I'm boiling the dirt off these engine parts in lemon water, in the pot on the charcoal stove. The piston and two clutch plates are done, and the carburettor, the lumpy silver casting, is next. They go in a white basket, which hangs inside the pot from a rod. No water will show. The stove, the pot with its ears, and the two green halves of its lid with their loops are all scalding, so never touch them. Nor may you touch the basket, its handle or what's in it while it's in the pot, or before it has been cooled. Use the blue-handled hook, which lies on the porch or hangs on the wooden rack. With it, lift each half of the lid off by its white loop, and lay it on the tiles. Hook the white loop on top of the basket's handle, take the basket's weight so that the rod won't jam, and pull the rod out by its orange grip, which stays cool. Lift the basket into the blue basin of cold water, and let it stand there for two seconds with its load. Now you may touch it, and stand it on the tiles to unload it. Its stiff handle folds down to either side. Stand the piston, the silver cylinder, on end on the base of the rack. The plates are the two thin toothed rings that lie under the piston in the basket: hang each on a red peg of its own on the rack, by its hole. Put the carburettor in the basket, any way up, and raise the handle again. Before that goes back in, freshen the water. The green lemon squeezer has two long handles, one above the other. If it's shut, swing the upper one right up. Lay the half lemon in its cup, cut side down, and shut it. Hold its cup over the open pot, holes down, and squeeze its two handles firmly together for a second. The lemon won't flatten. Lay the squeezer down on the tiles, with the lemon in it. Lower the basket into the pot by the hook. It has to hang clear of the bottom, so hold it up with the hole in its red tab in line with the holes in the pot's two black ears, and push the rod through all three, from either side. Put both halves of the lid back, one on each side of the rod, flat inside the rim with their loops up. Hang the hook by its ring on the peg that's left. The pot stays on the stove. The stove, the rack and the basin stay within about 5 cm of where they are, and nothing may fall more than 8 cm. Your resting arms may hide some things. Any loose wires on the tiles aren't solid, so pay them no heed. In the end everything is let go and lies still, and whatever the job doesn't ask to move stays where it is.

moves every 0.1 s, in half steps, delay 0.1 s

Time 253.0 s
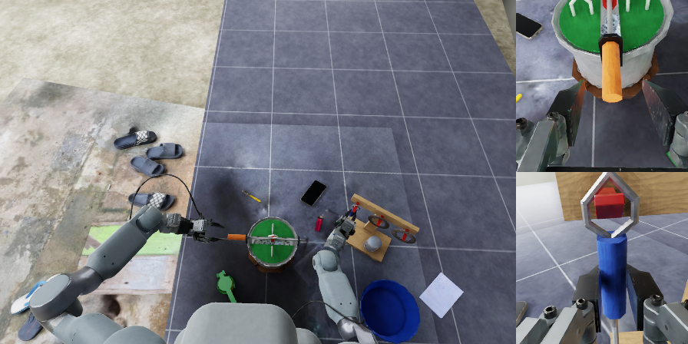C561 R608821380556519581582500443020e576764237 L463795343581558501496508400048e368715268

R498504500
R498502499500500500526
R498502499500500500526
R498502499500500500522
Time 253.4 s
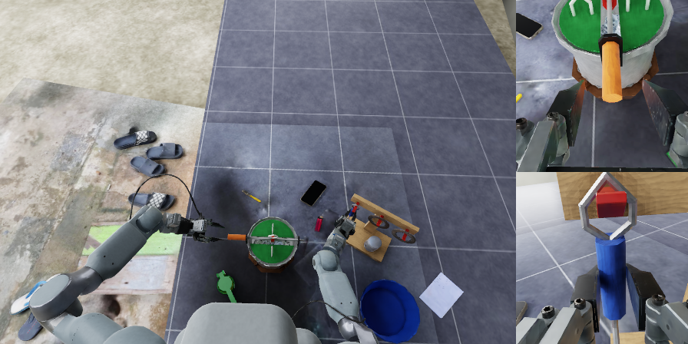C561 R608821381556519581582499443030e576764238 L463795343581558501496508400048e368715268

R498504499500500500507
hold
hold
hold
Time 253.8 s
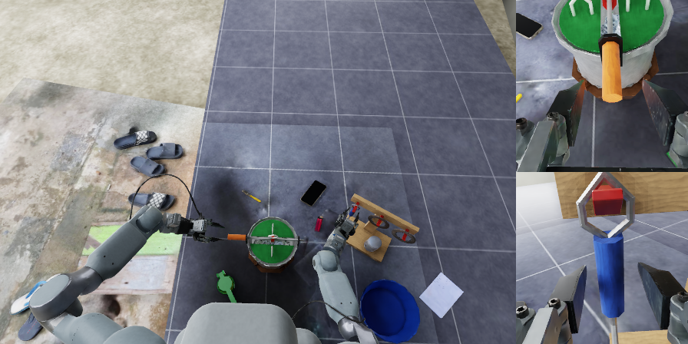C561 R609821380556519581582499443044e576764238 L463795343581558501496508400048e368715268

R492498494
R488496486
R476494467
R466492451
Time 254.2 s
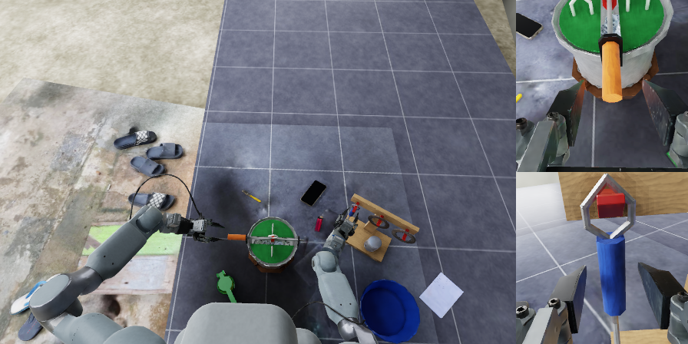C561 R607820379556518581582500443044e576764236 L463795343581558501496508400048e368715268

R460490444
R460488446
R470490460
R479494474
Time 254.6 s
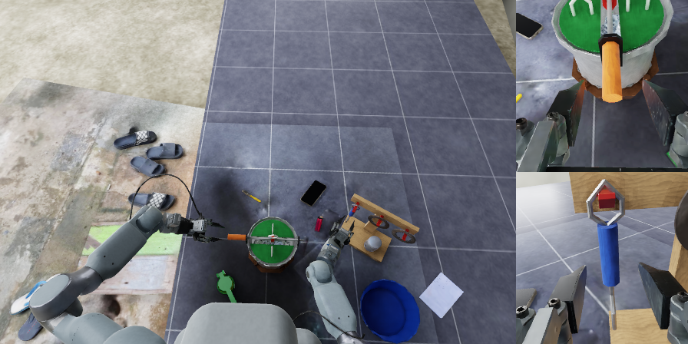C561 R600819369556519581582500443044e576764227 L463795343581558501496508400048e368715268

R491496488
R497500495
hold
hold
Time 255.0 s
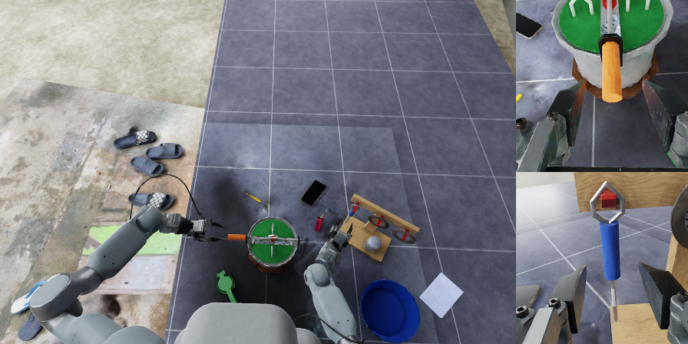C561 R598818367556519581582500443044e576764224 L463795343581558501496508400048e368715268

hold
hold
hold
hold
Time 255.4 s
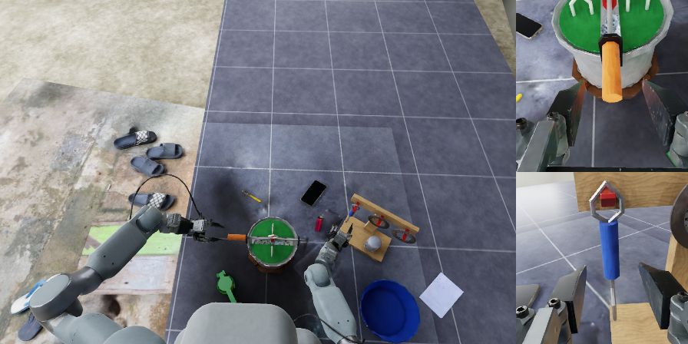C561 R598818366556519581582500443044e576764224 L463795343581558501496508400048e368715268

hold
hold
hold
hold
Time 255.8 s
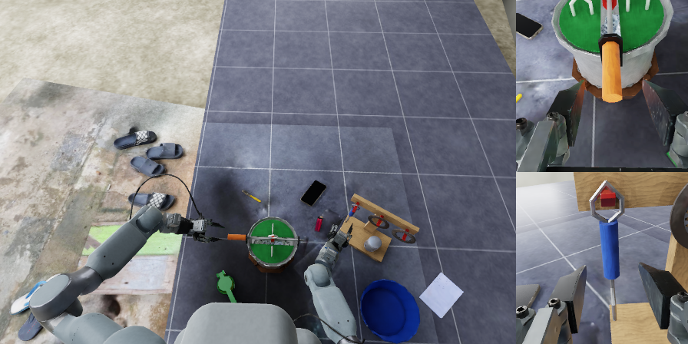C561 R598818366556519581582500443044e576764224 L463795343581558501496508400048e368715268

hold
hold
hold
hold
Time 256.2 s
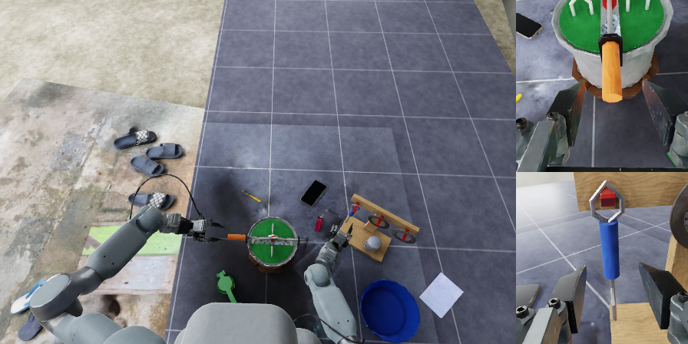C561 R598818366556519581582500443044e576764224 L463795343581558501496508400048e368715268

done
